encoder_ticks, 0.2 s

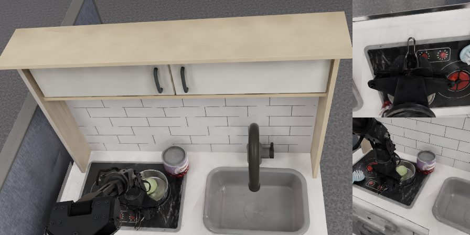R joints 11 5 42 6 41 13, 235 46 31, 1 0 -100, 8 100 0, 22. Camera -187 -239 902, 62 21 -75, 14 -98 -16
2168,2101,2527,2112,2519,2200,22

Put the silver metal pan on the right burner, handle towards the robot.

2170,2109,2519,2114,2526,2204,0
